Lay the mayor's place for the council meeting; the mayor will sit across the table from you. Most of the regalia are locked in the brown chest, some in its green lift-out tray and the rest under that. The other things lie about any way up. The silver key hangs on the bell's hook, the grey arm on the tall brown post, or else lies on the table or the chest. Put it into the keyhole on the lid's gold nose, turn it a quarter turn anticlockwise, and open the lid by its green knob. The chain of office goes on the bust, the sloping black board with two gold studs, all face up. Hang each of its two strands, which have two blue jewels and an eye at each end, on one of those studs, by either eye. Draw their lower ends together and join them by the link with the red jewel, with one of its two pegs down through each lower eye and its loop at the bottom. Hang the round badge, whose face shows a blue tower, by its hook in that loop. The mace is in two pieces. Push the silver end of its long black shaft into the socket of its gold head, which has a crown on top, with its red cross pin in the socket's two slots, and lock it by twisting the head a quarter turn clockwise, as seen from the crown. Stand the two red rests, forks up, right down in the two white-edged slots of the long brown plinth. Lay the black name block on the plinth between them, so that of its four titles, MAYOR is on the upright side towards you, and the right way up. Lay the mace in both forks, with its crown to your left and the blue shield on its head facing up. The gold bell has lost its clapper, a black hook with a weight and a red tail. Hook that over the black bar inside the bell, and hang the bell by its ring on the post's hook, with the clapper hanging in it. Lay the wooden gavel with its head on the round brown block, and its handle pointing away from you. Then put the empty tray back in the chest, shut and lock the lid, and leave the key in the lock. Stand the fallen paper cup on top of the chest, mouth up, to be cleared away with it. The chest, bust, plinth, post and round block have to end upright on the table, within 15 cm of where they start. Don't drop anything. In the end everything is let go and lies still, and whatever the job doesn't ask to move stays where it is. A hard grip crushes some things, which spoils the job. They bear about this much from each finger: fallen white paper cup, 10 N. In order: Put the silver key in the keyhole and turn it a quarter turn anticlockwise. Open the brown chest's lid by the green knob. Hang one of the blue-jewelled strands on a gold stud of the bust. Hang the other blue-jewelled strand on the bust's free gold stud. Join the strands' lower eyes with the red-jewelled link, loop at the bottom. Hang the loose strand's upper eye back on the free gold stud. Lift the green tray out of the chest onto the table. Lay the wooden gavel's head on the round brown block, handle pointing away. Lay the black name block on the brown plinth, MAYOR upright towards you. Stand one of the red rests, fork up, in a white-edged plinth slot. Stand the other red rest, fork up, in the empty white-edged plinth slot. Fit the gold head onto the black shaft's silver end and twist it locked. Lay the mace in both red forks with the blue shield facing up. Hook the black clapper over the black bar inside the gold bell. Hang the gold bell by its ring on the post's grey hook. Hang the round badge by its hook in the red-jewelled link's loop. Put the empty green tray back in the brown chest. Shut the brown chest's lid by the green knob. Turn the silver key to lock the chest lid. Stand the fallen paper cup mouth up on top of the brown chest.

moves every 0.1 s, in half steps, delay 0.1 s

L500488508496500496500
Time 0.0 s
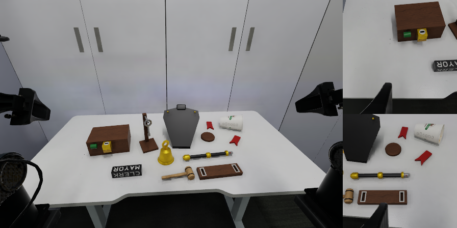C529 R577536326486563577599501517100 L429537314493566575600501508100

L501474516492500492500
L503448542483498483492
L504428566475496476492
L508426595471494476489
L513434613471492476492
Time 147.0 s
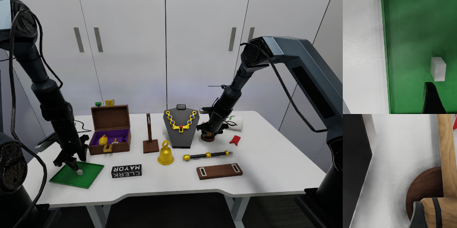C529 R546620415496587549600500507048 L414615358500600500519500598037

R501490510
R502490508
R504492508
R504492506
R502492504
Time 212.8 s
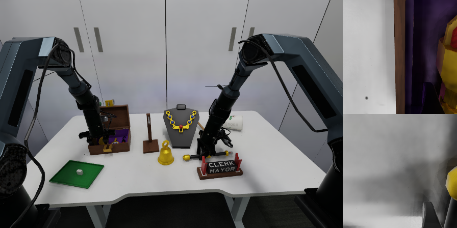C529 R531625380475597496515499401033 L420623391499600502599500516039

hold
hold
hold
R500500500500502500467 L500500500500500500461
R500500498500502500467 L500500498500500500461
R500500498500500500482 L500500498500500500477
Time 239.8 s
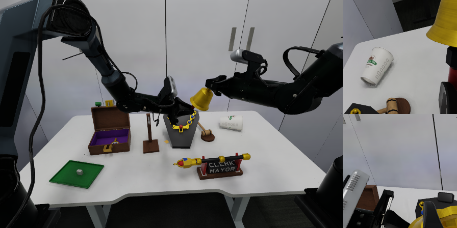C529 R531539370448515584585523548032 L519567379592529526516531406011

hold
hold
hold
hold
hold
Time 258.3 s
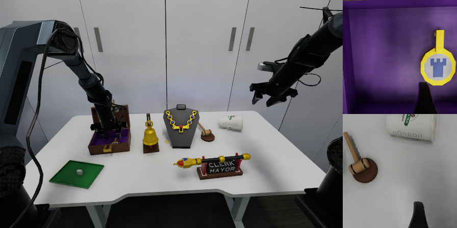C529 R586564384498586551599510486048 L434613397496598520599501514046

R584552363454524495500
R577554360452526495500
R548538405466518498500
R521518449482508499500
R503506482
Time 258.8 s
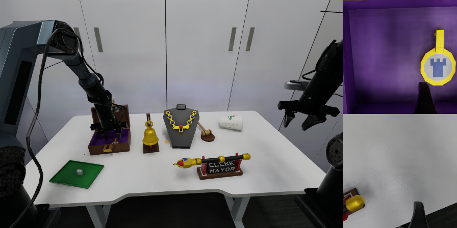C529 R601573361507596526595501470048 L434613397496598520599501514046

R498504492
R496504494
R496502494
R498502494
R498502496
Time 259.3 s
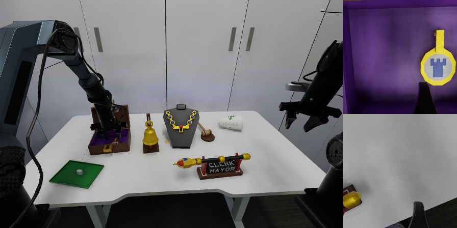C529 R602573360508597524595500469048 L434613397496598520599501514046

hold
hold
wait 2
L496520506500498500500
L493538512
L493546514
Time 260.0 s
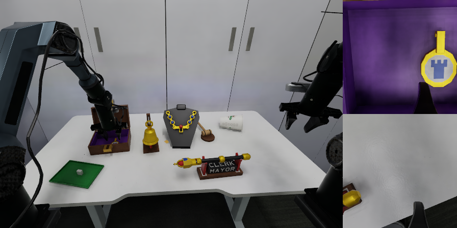C529 R602574359508597523595500469048 L433614397496598520599501514046

L495542512500496498500
L497536512
L497532510
L500520508
L500508504
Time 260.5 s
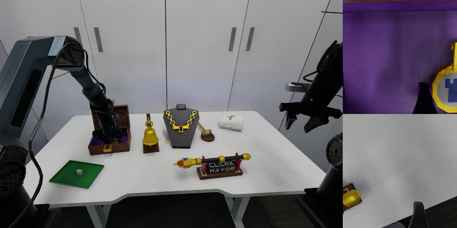C529 R602574359508597523595500469048 L432623399496598520599501515046

hold
hold
hold
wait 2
L502500502502500500460
L502500502500500500460
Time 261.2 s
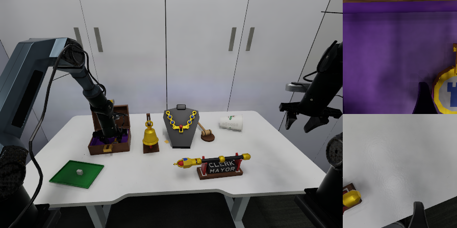C529 R602574359508597523595500469048 L432624399496598520599500515046

L500500500500500500463
L500500500500500500463
L500500498500502502463
L500482498
L500466498
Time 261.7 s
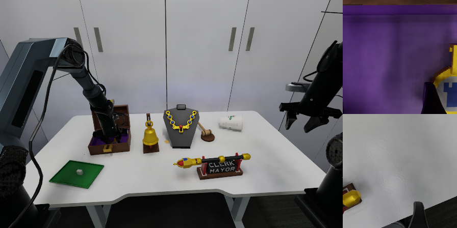C529 R602574359508597523595500469048 L432624400496598521599500516037

L500450496
L502442496
L502458494
L502476492
L505490490
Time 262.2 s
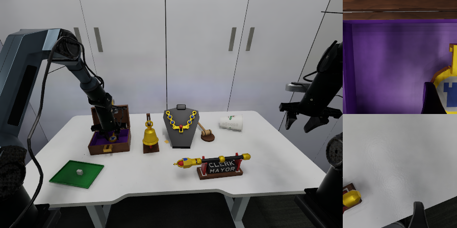C529 R602574359508597523595500469048 L432616401496598522599501516037

L505494490
L504494492
L504494494
L504494496
L504496498
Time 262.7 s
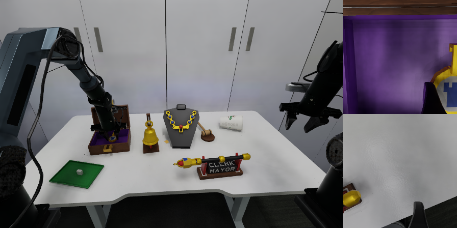C529 R602574359508597523595500469048 L432616400496598521599501516037

hold
hold
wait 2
L512482501504502496490
L524464503508502494490
L554424507521506489490
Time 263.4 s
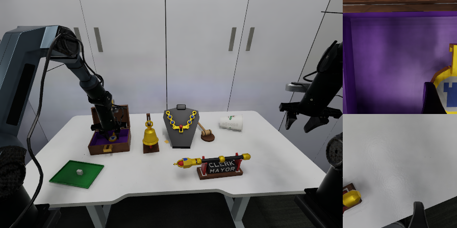C529 R602574359508597523595500469048 L433614399497598521599500516037

L577394515531510486490
L593376520539512482490
L601370522543512481490
L605376522545512479490
L609380523545512479490
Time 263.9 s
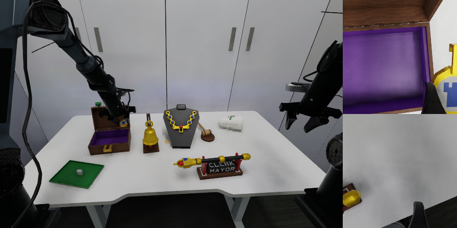C529 R602574359508597523595500469048 L450592401509591540599487507037

L619390523547510477490
L627396522547510477490
L637418520547508477490
L645434517545504479490
L646468507543496487490
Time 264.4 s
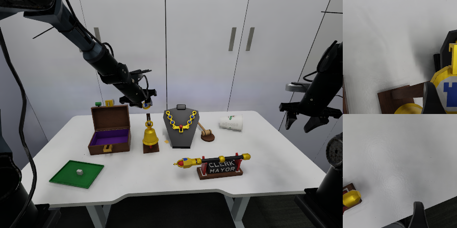C529 R602574359508597523595500469048 L474574404526574562596473493037

L644498497538490494490
L621552485529484510490
L597588480523480521490
L567618478516478529490
L547634477512476533490
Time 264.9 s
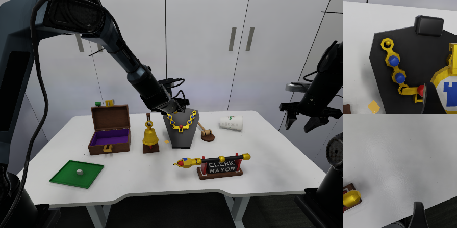C529 R602574359508597523595500469048 L506579400523558578596475490037

L531642480510478533490
L523644481510480533490
L512618507509486523490
L500590530507490514490
L494546532506494506490
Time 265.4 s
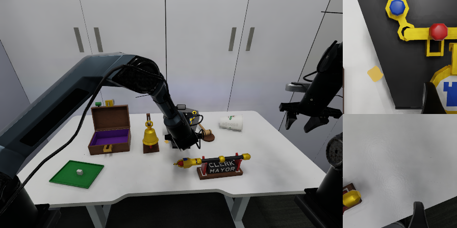C529 R602574359508597523595500469048 L513607395503557582600495500037

L493516524506496502490
L489502517506496502490
L493500512
L493500510
L493502510
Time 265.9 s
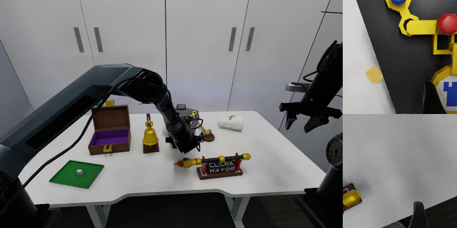C529 R602574359508597523595500469048 L513612398501556583600496501037

L494502508
L496500506
hold
hold
hold
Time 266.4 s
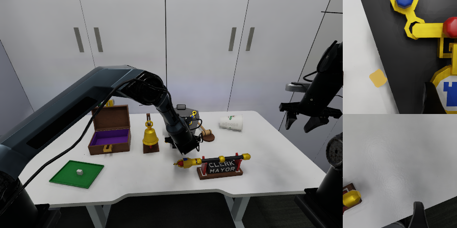C529 R602574359508597523595500469048 L512612399499555584600497502037

hold
hold
L502504502
L502510506
L502508506
L500504502
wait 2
